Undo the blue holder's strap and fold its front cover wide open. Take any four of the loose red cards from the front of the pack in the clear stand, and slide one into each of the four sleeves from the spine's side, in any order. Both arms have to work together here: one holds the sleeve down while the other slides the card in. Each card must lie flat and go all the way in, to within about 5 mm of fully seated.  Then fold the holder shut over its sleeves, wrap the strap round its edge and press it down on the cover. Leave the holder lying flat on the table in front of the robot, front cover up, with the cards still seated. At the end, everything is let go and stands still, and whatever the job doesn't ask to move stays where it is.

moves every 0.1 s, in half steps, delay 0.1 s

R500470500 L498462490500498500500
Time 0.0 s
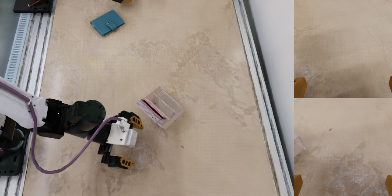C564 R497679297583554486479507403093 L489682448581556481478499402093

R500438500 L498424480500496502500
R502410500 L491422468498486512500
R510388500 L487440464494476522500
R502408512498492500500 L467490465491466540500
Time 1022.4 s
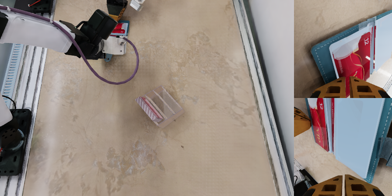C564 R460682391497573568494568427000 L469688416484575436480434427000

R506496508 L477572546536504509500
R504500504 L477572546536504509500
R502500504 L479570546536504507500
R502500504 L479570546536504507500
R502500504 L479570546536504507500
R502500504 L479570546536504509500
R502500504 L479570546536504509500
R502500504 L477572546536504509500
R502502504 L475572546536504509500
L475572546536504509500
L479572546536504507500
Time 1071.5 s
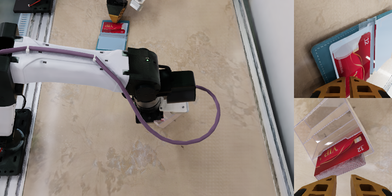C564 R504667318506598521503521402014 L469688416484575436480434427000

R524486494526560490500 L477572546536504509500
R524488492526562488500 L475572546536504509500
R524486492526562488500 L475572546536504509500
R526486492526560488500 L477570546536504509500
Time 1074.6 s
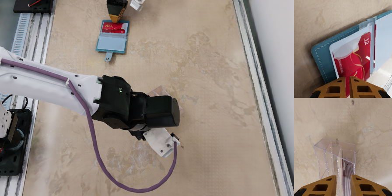C564 R510668311536589529429546447014 L469688416484575436480434427000

L475572546536504509500
L475572546536504509500
L477570546536504509500
L479570546536504509500
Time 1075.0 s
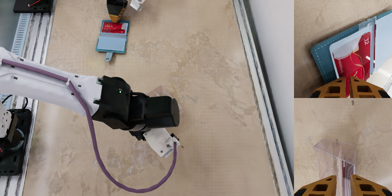C564 R510669311537588529429547447014 L469688416484575436480434427000

L479570546536506509500
R500496502 L477572546536504509500
R500496502 L475572546536504509500
R502502506 L475572546536504509500
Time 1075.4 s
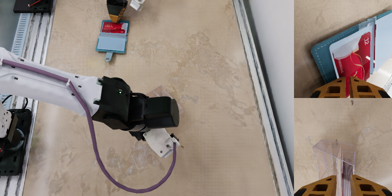C564 R510669311537588529429547447014 L469688416484575436480434427000

R502506510504500498500 L477572546536504509500
R504508510 L479570546536504509500
R506510510506500498500 L479570546536504509500
R508508510 L477572546536504509500
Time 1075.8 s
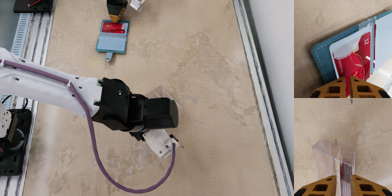C564 R510670311537588529429548449014 L469688416484575436480434427000

R508508508 L475572546536504509500
R504508506 L475572546536504509500
R502504502500498500500 L477570546536504509500
R500502500498498502500 L479570546536504509500
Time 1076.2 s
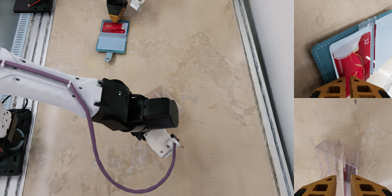C564 R511670311539587531429550449014 L469688416484575436480434427000

L479570546536504509500
L477572546536504509500
L475572546536504509500
L475572546536504509500
L477572546536504509500
L479570546536504509500
L479570546536504509500
L477572546536504509500
L475572546536504509500
L475572546536504509500
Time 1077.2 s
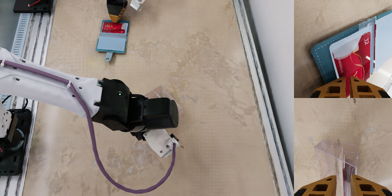C564 R510670311539587531429549449014 L469688416484575436480434427000

R502504500 L479570546536504509500
R500506500 L479570546536504509500
R500508500 L477570546536504509500
R500506500 L475572546536504509500
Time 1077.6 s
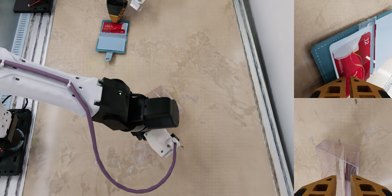C564 R511670311539587531429549449014 L469688416484575436480434427000

R500504500 L475572546536504509500
L477572546536504509500
L479570546536504509500
L479570546536504509500
L477572546536504509500
L475572546536504509500
L475572546536504509500
L477570546536504509500
L479570546536504509500
R508504496498500498500 L479570546536504509500
R512506494496500496500 L477572546536504509500
R516508492 L475572546536504509500
R520506492496502496500 L475572546536504509500
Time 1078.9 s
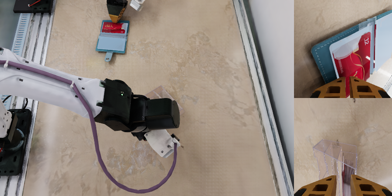C564 R511671312537588531429548448014 L469688416484575436480434427000

R524506490496502494500 L477572546536504509500
R522502490496502494500 L479570546536504509500
R518498492496502494500 L479570546536504509500
R510494494498502494500 L477572546536504509500
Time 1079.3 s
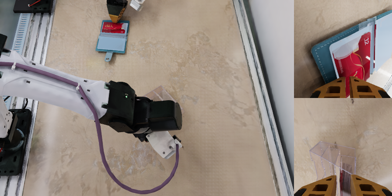C564 R511673311536588531429547448014 L469688416484575436480434427000

R506492498500502496500 L475572546536504509500
R504494498 L475572546536504509500
R504494498 L477570546536504509500
R504494498 L479570546536504509500
R504494498 L479570546536504509500
R504494498 L477572546536504509500
R504494498 L475572546536504509500
R504494498 L475572546536504509500
R504494498 L477570546536504509500
R504494498 L479570546536504509500
R504494498 L479570546536504509500
R504494498 L477572546536504509500
R504494498 L475572546536504509500
R502494498 L475572546536504509500
R502496498 L477570546536504509500
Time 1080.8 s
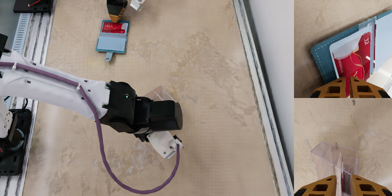C564 R512673311537588530429548448014 L469688416484575436480434427000

R500496498 L479570546536504509500
L479570546536504509500
L477572546536504509500
L475572546536504509500
L475572546536504509500
L477570546536504509500
L479570546536504509500
L479570546536504509500
L477572546536504509500
L475572546536504509500
L475572546536504509500
R498500500 L477572546536504509500
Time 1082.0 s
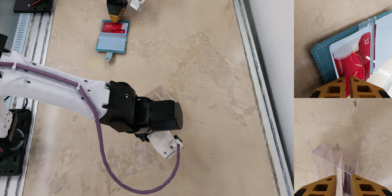C564 R512673311537588530429548448014 L469688416484575436480434427000

R500504502498502498500 L479570546536504509500
R502506502 L479570546536504509500
R500506504 L477572546536504509500
R502500504 L475572546536504509500
